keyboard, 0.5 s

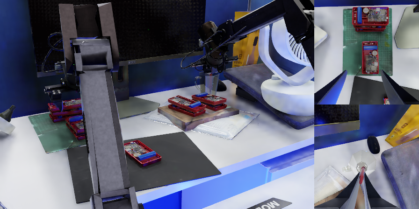R 200 306 1172, 1 66 75, 99 -12 9, 9. L -235 324 867, -24 90 38, 87 2 50, 80. Camera 427, 0 35 94, 100 1 0

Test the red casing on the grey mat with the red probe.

R> d1 r42 s3 x9 L> r2 x1
